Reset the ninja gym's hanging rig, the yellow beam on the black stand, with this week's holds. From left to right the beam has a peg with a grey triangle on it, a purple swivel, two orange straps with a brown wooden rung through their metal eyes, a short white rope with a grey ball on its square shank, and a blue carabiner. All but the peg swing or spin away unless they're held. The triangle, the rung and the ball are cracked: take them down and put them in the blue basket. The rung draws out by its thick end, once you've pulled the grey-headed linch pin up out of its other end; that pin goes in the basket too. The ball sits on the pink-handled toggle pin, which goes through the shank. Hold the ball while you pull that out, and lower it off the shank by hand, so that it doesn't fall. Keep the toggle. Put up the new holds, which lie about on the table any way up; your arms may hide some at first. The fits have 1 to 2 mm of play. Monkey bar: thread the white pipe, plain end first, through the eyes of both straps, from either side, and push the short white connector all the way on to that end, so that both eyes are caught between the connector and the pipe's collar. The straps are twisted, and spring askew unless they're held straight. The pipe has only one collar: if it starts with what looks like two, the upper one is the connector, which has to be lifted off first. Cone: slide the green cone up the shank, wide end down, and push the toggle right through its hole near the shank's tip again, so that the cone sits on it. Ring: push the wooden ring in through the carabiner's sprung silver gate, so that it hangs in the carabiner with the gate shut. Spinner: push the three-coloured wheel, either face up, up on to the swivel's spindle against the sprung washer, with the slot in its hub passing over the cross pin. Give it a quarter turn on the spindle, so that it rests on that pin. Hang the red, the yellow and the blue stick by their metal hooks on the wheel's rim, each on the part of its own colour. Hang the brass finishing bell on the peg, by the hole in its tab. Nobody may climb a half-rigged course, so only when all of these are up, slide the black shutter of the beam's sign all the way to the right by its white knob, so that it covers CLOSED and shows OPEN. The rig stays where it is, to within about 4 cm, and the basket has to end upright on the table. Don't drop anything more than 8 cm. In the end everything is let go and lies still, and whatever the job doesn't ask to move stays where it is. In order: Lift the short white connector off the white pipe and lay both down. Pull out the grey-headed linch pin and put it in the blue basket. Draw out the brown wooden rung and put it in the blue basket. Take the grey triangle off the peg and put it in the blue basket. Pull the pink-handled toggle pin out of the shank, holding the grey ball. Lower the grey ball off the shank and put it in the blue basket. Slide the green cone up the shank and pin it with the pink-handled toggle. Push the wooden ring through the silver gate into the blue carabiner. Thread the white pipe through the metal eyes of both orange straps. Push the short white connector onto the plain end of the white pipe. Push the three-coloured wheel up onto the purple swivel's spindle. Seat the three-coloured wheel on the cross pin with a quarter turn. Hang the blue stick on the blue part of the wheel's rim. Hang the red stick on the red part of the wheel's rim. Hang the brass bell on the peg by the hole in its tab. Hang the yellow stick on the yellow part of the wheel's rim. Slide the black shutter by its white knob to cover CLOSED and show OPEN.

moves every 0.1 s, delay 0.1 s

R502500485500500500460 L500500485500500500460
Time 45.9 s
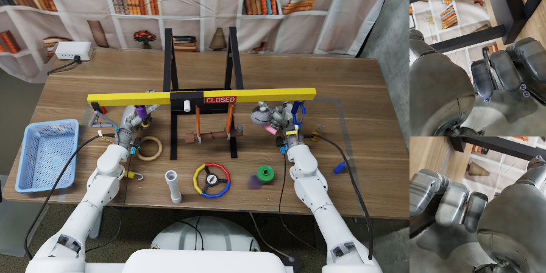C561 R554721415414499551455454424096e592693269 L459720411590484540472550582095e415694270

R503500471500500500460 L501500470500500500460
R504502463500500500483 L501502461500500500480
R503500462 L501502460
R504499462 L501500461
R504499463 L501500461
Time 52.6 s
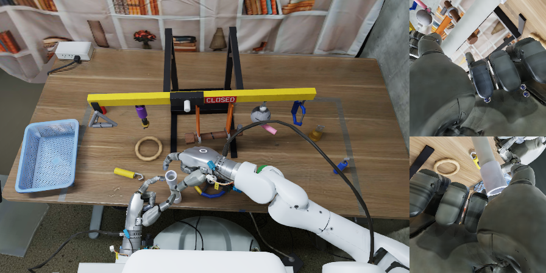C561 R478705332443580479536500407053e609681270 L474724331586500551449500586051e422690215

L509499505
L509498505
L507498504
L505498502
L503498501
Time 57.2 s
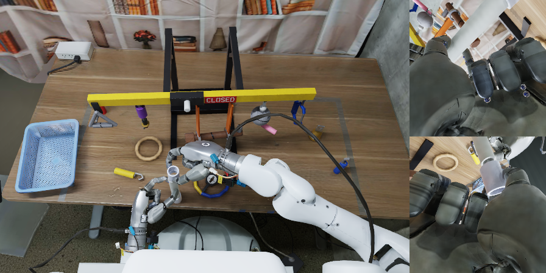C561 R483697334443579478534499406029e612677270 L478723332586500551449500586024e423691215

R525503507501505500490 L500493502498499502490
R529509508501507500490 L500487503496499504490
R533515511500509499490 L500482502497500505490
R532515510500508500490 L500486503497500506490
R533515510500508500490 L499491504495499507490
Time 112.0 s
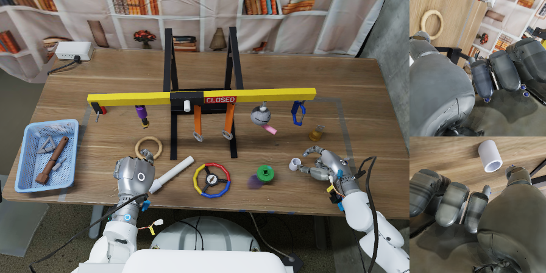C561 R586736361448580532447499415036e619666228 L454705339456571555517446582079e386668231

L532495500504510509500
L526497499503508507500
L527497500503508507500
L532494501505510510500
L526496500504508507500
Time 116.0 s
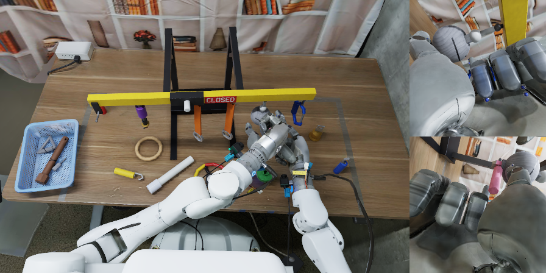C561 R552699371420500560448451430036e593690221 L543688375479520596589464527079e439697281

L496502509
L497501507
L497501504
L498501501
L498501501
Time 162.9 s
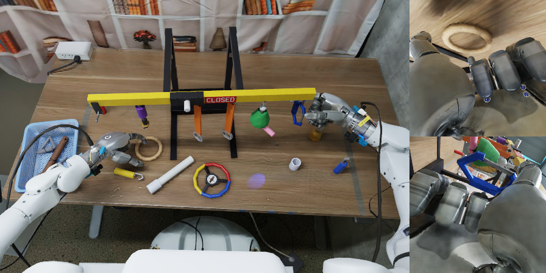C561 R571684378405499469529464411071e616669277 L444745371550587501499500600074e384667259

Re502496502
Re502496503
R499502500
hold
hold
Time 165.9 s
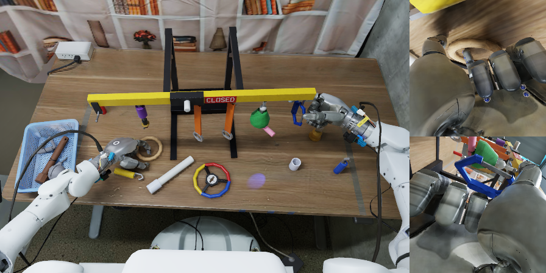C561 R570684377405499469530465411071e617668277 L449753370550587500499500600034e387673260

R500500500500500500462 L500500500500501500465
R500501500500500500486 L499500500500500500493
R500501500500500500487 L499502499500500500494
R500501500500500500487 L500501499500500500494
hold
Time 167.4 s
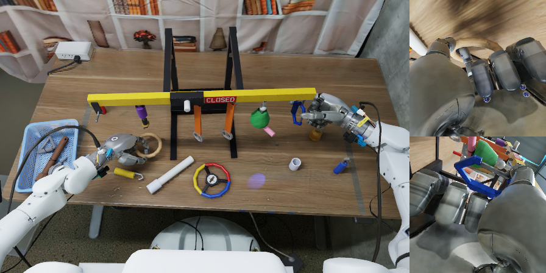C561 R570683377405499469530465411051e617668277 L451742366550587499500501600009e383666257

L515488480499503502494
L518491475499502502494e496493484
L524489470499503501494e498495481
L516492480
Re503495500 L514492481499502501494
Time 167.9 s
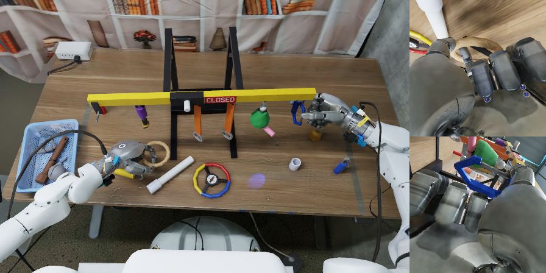C561 R570683377405499469530465411051e617668277 L460737355548587496504502600009e380661250

Re503495500 L516491477499502502494
L523489470498503501494e501500481
L515493480e504509481
R500500500500504500490 L516491483499501500494
R500500500500507500490 L519489481500502502494
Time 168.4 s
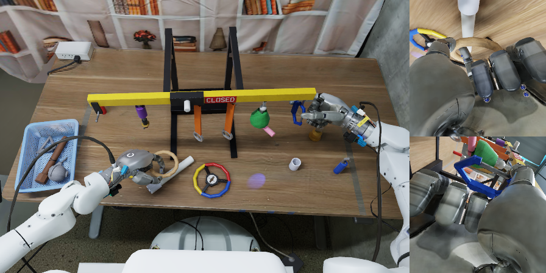C561 R570683378405500470528465411051e618666275 L466734346545589493506505600009e380660245

R499500500500508500490 L527488474499504501494
R499500499500508500490 L529488476499504501494e504507490
R499500499499509500490 L530488479500504502494e506511493
R499500499499508501490 L531486482
R499500499500508501490 L533486486500503500494
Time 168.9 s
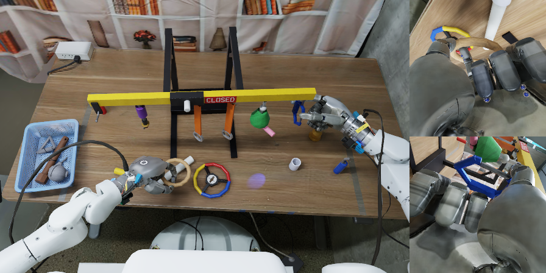C561 R570683378401500484515465407051e622663267 L480728335542590490511505599009e382663243

R499500499500508501490 L535486488500504501494
R499500499499508501490 L536486490501504501494
R500500499499505500490 L538485491501504500494
L539486492501504500494
Re497508496 L540485493501504500494
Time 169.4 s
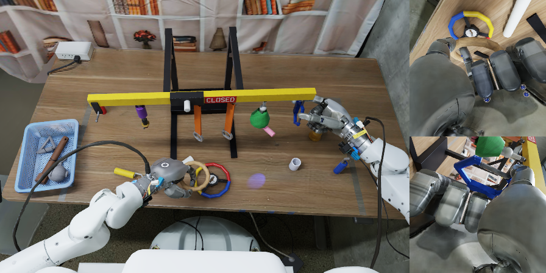C561 R570683378400500495505465406051e624661261 L495723331538592490516504599009e386671247

Re496510496 L527490494500503499494
L527490494501503499494
L529490496502502501494
L539485492502503499494
L527490492501503498494
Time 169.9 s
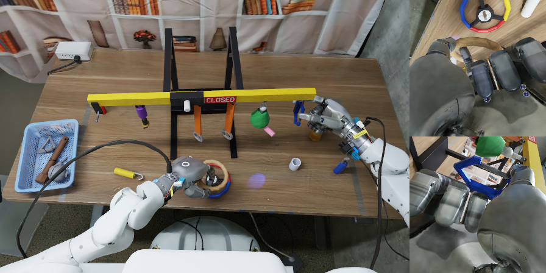C561 R570683378400500495505465406051e624663260 L510717330537593492520501598009e395682253

L526492493501502499494
L530491495503501500494
Re497506499 L539488491502502498494
Re497507498 L525495492
L524494494501502499494
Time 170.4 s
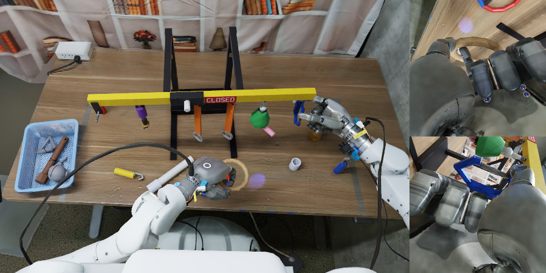C561 R570683378400500495505465407051e623663259 L523712327538592494522497597008e408692257

L528492497504501500494
L537489493504501499494
L538490494503501498494
L538489497503501498494
L533491501503501498494
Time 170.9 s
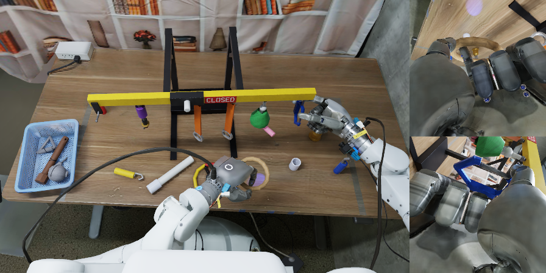C561 R570683378400500495505465407051e623664259 L538706327540592503522488597008e422699260

L532490505503500498494
L531489511504499498494
L531488511504500497494
L528489516504499498494
L527489520504499498494
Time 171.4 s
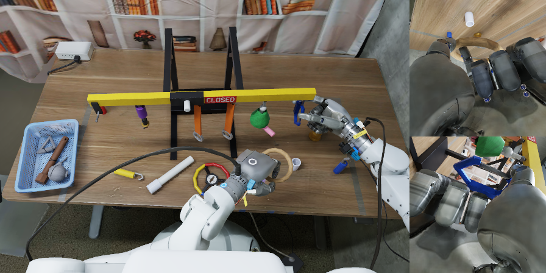C561 R570683378400500495505465407051e623664259 L553700332544589509520480596008e437701264

Re498505499 L525489521504499497494
Re497505499 L516494514502499498494
L513495512502499499494
L512495512502499499494
L511494512502499499494
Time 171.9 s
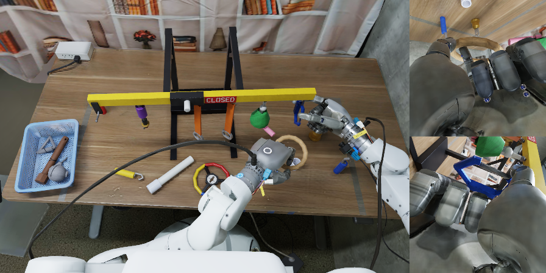C561 R570683378400500495505465407051e622665259 L562695339547587514518475595008e446701268

L510496509
L508496508501499499494
L506497507
L505498506501500499494
L505498506
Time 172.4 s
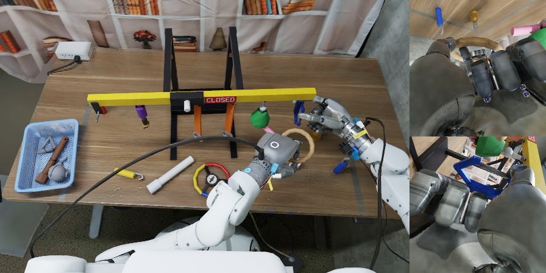C561 R570683378400500495505465407051e622665259 L566693342549586516516473595008e450700270

L505498507501499499494
L505498506
L502500504
L500500502
hold
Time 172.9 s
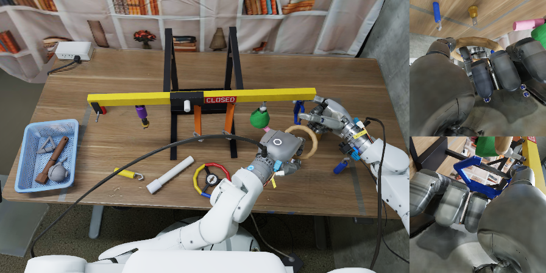C561 R570683378400500495505465407051e622665259 L568693344549585517516472595008e452700271

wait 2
L501501504
L502501507
L502501507
L502501507
L502501507
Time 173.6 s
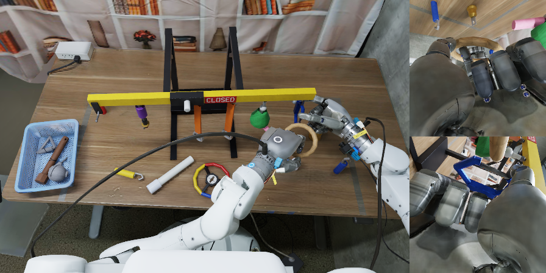C561 R570683378400500495505465407051e622665259 L569693346549585517515472595008e452700272

L502501507
L501501507
L500501507
L499501507
L499500508
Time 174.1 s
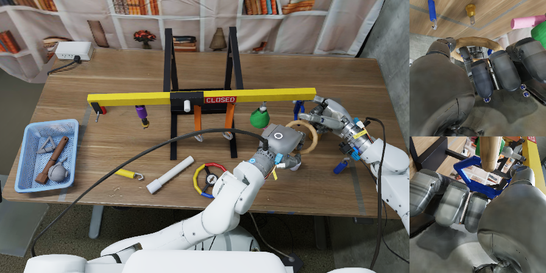C561 R570683378400500495505465407051e622665259 L569694349549585517516472595008e453699274

L499500509
L499500508
L499501508
L499502508
L499502508
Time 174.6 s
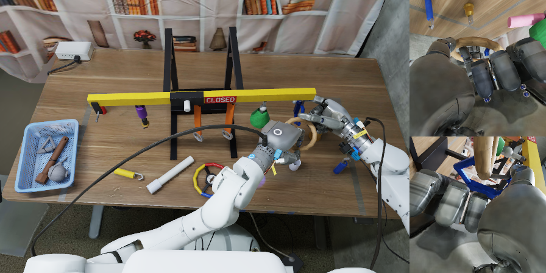C561 R570683378400500495505465407051e622665259 L569694352549585517516472595008e453699275

L499503508
L499504507
L499504506
L499505505
L499507505
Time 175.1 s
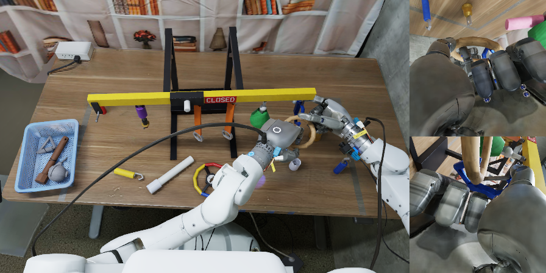C561 R570683378400500495505465407051e622665259 L569696354550585517516472595008e453699276

L499507504
L498508502
L498509501
L499508502
L499505502
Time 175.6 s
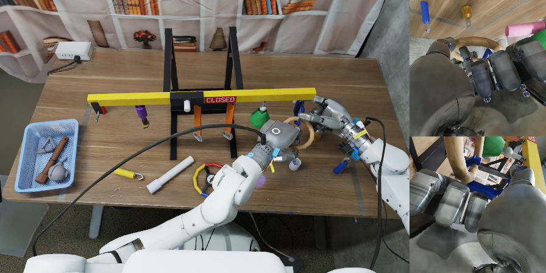C561 R570683378400500495505465407051e622665259 L569698355550585517515472595008e452699275

L499503500
L499502499
L499502500
L499502500
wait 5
R500500500500500500524
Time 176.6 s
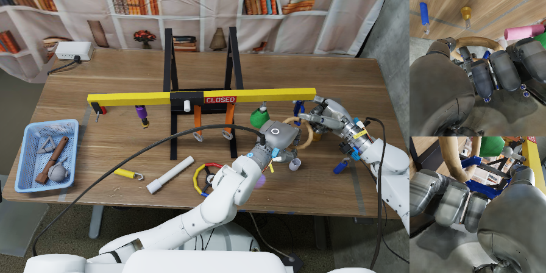C561 R570683378400500495505465407051e622665259 L569699356549585517515472595008e452699275

R500500500500500500524
R500500500500500501515
R501498501
R501498501
R501497501
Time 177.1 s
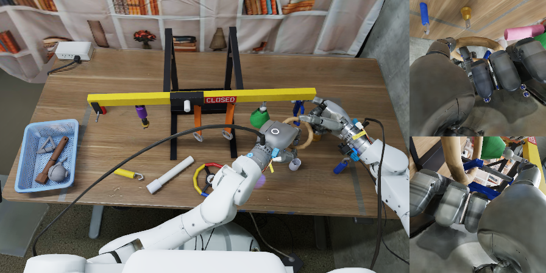C561 R570684377400499494505464407069e622666259 L569699356549585517515472595008e452699275

R501498501
R501498501
hold
R514500501
R527500502
R534500504 L502505501507499501494
R531500504 L504509503512497503494
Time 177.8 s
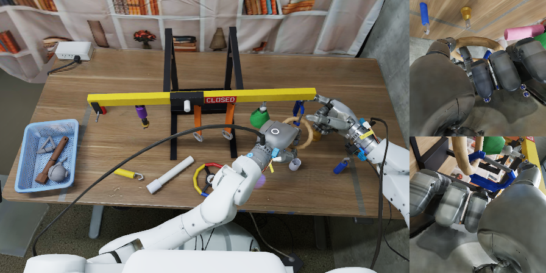C561 R578684377400499494506465407069e622666260 L569698357549584522514467593008e452699274

R523500503 L505514498509498503494
R511501502 L506515498511497504494
R503501501 L505514502515496505494
L506514497508498504494
L505513498507498504494
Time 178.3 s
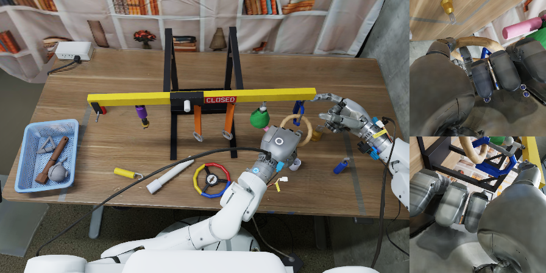C561 R584683378400499495505465407069e622666262 L571705358542581542512450586008e453700271

L504507503510497504494
L505511501509498505494
L503509500505499503494
L502506501505498503494
L502505503508497504494
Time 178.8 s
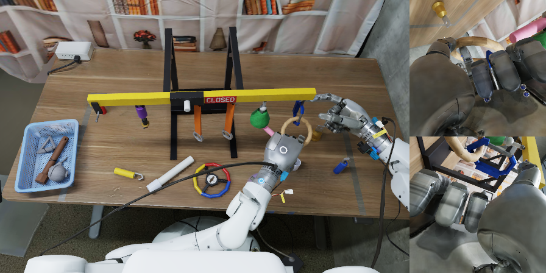C561 R584684378400499495505465407069e622666262 L571707360535576555512438578008e456700270

L504507502508497505494
L503509501507498505494
L503505500504499502494
L502502500
hold
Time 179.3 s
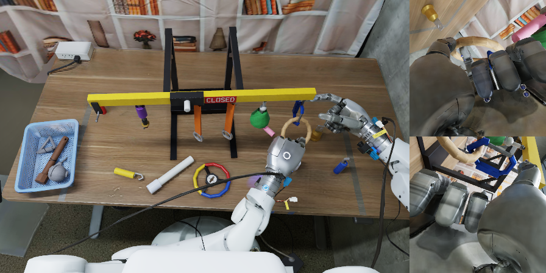C561 R584684378400499495505465407069e622666262 L572710361529572563513432572008e459699270

hold
hold
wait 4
R500500500500500500461 L500500500500500500540
R500500500500500500461 L500500500500500500540
R500500500500500500485 L500500500500500500537
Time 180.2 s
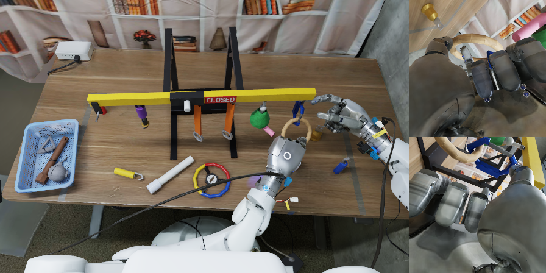C561 R584684378400499495505465407029e622666262 L572709361529572563513432572039e459699270

L500500500500500500514
L500500500500500500506
hold
hold
hold
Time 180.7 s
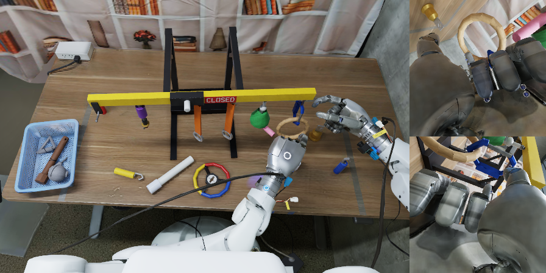C561 R584684378400499495505465407030e622666262 L572709361529572563513432572053e459699270

hold
hold
R494501486498500498500 L496492493
R489501472496500497500 L493485487
R485501465495498497500 L493482484
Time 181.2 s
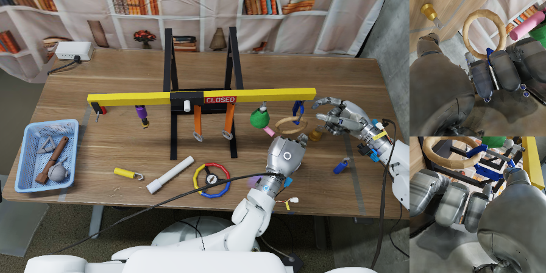C561 R583684374400501496504462408030e624662257 L571706359529572564513431572053e457700269

R483502464495498497500 L488489485498499499500
R484502464495499496500e506484464 L482495487497498498500
R485501466495499497500e501493463 L480498489497498497500
R486497471496500497500 L474504491496496496500
R484497474497500496500 L467510494495495495500
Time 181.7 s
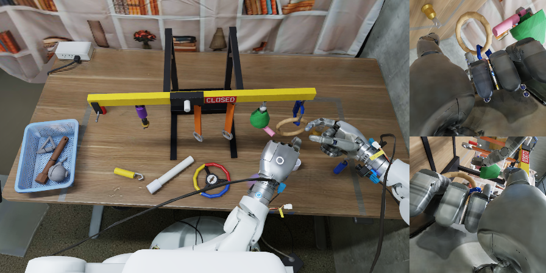C561 R575686357400506494502453412030e627654241 L563703353529573562507434575053e451701264

R483499474497499496500 L465513495495495495500
R479502478497500496500 L465512496495494495500
R474503482498500495500e497497478 L465512496495494495500
R473503482498500494500 L465513496495494495500
R470503489499500494500 L464513496495494495500
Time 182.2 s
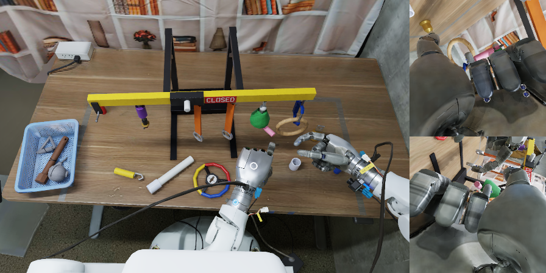C561 R565689347401515494497448415030e627650230 L546710351530576558495440580053e441703255

R465505494500501493500 L464512495494494494500
R464507496500500493500 L465511496495495495500
R463508496501501493500 L465511496495495495500
R463509498503503493500 L464511496495494495500
R462509496503502494500 L465511496495494495500
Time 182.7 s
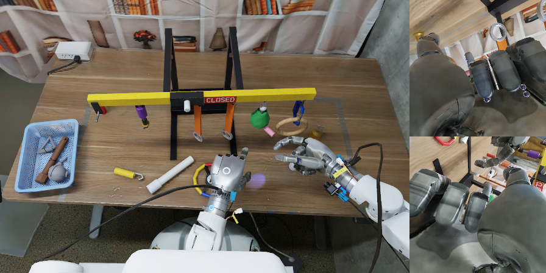C561 R550693347404528500486451414030e627649228 L529716349532578554482449584053e432702247

R463509495504503494500 L465511496495494495500
R464509496505504494500 L463511496495494495500
R464508496505504495500e498510508 L464511496496494495500
R465508497506505495500e497515511 L464511497496494496500
R464508499508506496500 L463511496495494496500e479491488
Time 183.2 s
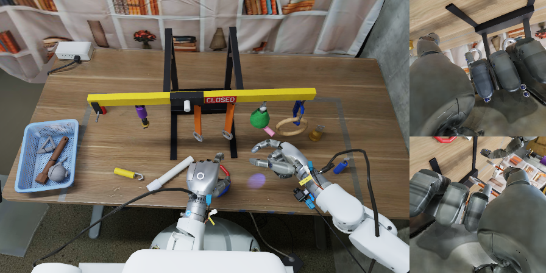C561 R535698347409539512472462412030e626652233 L513723346534580550469459586053e423699239

R464508498508505496500 L464510497495494495500e479490489
R466508501507506497500e492530518 L465509497496495495500
R467508506507507497500e484545512 L464509497496495495500
R467506508506507498500 L464509497496494496500
R468504513507507498500 L464508497496494496500
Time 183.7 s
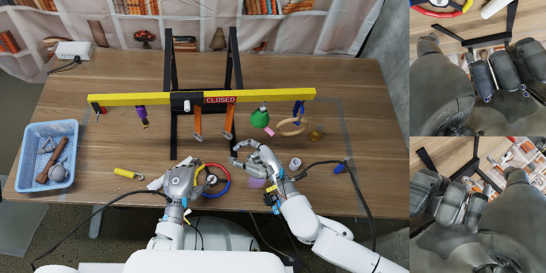C561 R520702351415544531457478412030e620667241 L496729345537581546458470586053e414693233

R470503517508507498500 L464509496496494495500
R472504518507507499500 L464509497496495496500
R474505521506508499500 L463509497496495496500
R475505525507509498500 L462509497496494495500
R476504525507508498500 L463509497496494496500
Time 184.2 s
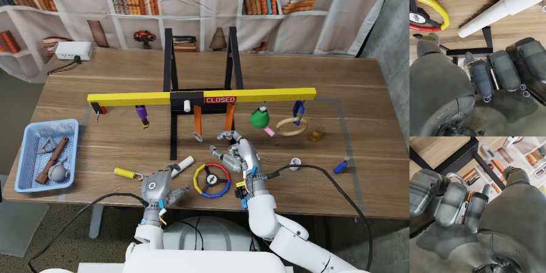C561 R508703363423541550443493418030e603688247 L479735342541581542447483583053e407687225

R477507522505506499500 L464509498496494496500
R479507521504505499500e463520509 L464508498496495496500
R482507518503504499500e466517506 L465507498496495497500
R490507511502503499500 L476503499498497498500
R494506507 L482502499499497498500
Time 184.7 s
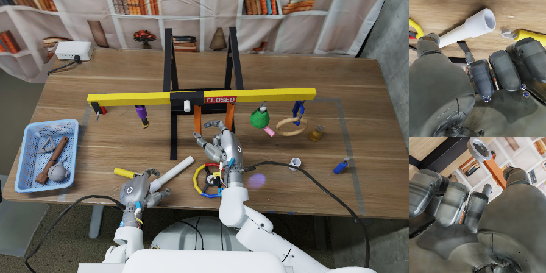C561 R499705372429538559436500423030e587698252 L464740341543581540440493579053e402681219

R493504506 L483504499498497498500
R493502506e488504499 L483505499498498498500
R495502505e489504496 L486504499499498499500
R497503504 L487504499499498499500
R498503503 L490503499
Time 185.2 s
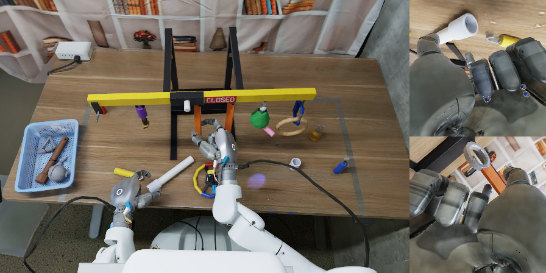C561 R496707375429538559436500423030e582700253 L457742340544581539436497577053e401678216

R498500503 L491502499499499499500
R497500502 L492502499
R497500502 L492503499499499499500
R497501502e493502497 L493503499
R498500502e494502496 L495501499
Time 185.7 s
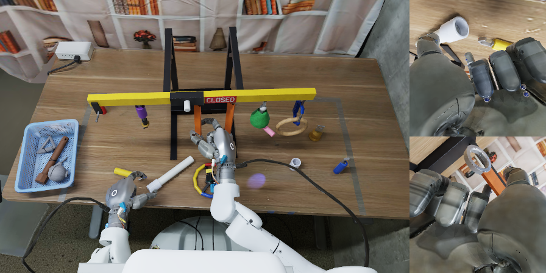C561 R494707376429538559436501423030e581700254 L454743340545581539435499576053e401677215

L498500500
hold
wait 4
R501500499499499500500 L505507502499499500500
R501500498 L508512504
R502499498499499500500 L510513503
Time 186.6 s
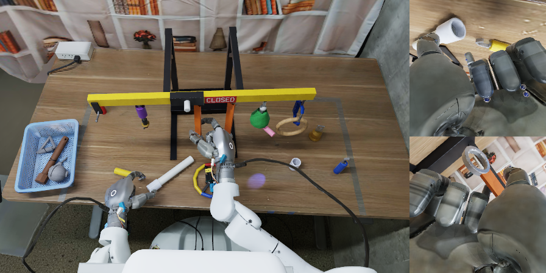C561 R495707376429539559436500423030e580701253 L454745340544581539434500575053e402678216

R501500498 L507509502
L506507503
L505506504
L504506503
L504506503
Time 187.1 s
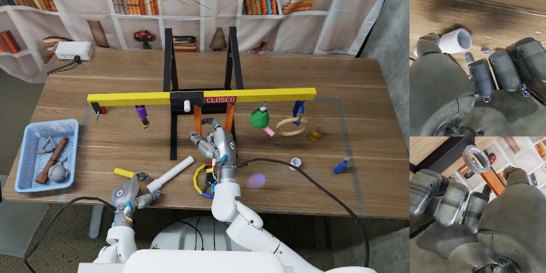C561 R495707375428539558437500422030e580701252 L457749342544581538434500575053e404682218

L504506503
L504505503
L503503502
L502501501
hold
